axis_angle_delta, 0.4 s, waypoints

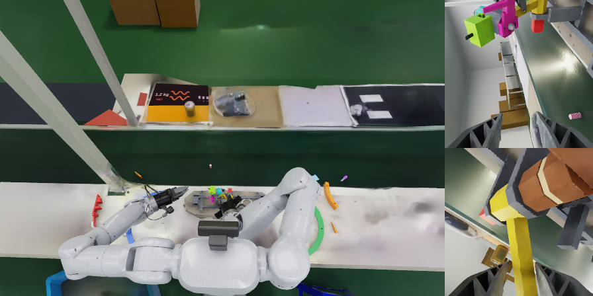R 347 4 129, 80 27 -54, -52 76 -39, 21. L 374 185 159, 53 -83 -14, 1 17 -99, 28. Camera -124 -32 1317, 53 4 -85, 3 -100 -2

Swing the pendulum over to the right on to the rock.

right position: 0.4 -1.7 0.5; rotation: 1.00 -0.08 -0.01 14.7; gripper: 2.0
left position: 0.0 0.0 0.0; gripper: 2.7
